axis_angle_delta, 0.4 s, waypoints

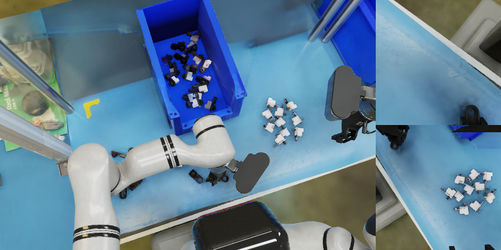R 216 -348 192, 0 0 -100, 86 -51 0, 46. L 207 -64 31, -13 -10 -99, -59 81 -1, 19. Camera 134 53 908, 26 -8 -96, -30 -95 0

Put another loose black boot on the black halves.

right position: 0.0 0.0 0.0; rotation: -0.76 0.56 -0.34 0.1; gripper: 4.5
left position: 1.0 10.0 8.2; rotation: 0.54 -0.67 0.52 0.4; gripper: 0.0
